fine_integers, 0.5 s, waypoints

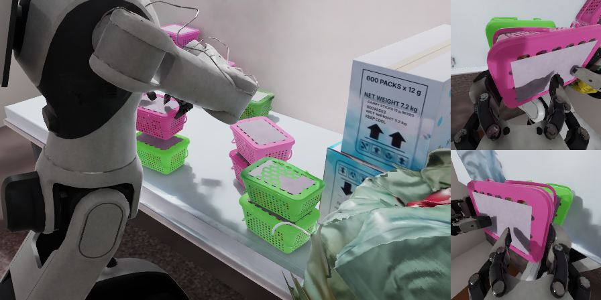R 272 267 223, -13 59 -80, 44 -69 -58, 58. L 211 379 224, 20 -35 -92, 45 -80 40, 83. Camera -234 -1027 833, 42 77 -49, 88 -48 -1
27170,26702,22330,-24201,-6211,-256,5815,21101,37877,22392,26508,6976,1453,8253

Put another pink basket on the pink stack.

28062,25260,29289,-24058,-5815,-311,5600,23431,34830,29101,26421,6216,1340,8010
